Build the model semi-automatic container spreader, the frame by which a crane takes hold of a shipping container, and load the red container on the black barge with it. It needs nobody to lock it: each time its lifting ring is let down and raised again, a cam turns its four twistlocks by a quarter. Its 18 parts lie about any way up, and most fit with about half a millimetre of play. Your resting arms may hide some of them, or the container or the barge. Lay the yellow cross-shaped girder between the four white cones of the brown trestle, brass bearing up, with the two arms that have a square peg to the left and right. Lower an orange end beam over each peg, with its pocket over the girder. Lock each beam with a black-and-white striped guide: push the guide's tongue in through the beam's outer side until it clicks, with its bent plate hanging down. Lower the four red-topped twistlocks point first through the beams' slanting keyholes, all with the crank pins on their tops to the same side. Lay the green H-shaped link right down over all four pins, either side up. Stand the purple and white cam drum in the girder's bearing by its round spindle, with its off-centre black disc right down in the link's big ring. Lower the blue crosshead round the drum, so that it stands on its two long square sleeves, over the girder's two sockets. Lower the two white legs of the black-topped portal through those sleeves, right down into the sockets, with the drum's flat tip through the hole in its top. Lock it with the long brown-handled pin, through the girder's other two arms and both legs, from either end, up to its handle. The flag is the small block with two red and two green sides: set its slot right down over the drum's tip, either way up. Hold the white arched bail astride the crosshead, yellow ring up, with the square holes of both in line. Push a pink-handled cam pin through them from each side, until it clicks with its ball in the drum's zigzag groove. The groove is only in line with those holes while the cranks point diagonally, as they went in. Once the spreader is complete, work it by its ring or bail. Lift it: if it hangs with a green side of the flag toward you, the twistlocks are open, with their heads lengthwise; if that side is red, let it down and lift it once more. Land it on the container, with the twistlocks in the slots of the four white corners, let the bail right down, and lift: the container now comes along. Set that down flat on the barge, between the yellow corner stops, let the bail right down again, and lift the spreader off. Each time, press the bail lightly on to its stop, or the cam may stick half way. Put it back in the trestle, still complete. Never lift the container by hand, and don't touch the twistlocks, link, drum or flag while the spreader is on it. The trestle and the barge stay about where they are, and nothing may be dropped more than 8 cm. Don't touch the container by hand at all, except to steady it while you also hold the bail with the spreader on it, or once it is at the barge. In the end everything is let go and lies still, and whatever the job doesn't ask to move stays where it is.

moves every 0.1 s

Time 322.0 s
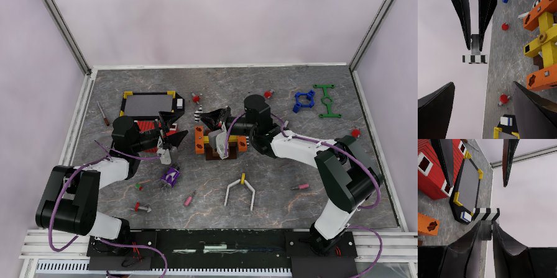C560 R486690381403517518492410542012 L475695379594507533509589456065

L518490507501508497500
L516481508505504497500
L513481508505502498500
L511484508504501498500
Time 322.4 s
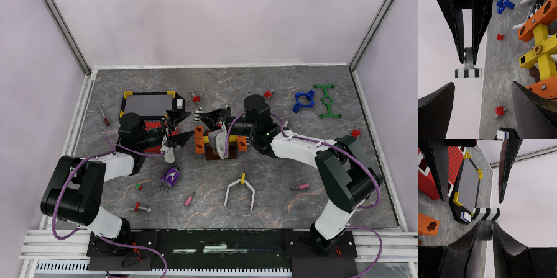C560 R486690382403517518492410542012 L480695379596506527507589454065

L508485509504500498500
L509487509503499498500
L506488509503499499500
L506486509504499499500
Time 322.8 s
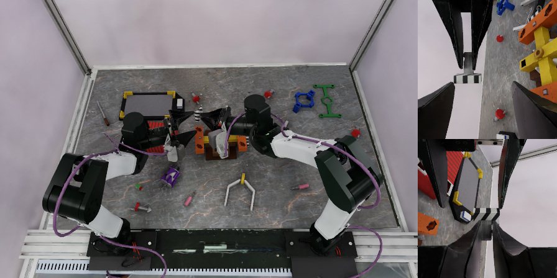C560 R486690382403517519492409542012 L482695380596506527507589454065

L506486508504500499500
L507487507504500499500
L505488507503500499500
L502488507503499499500
